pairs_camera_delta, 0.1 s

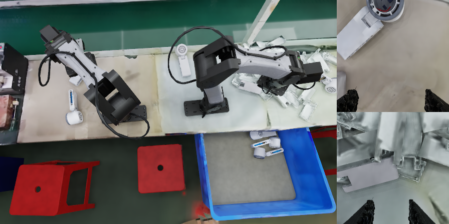R 406 -108 802, 20 2 98, 84 52 -18, 35. L -338 -176 804, -11 4 99, 95 -28 11, 65. Camera 859, 0 -28 -96

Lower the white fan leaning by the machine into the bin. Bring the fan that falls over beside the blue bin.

R: position x=-23 y=-35 z=+9 rotation rx=+0.1 ry=-3.0 rz=-2.8 grip=+1 | L: position x=-13 y=+36 z=-4 rotation rx=+0.3 ry=+2.6 rz=+3.5 grip=+1
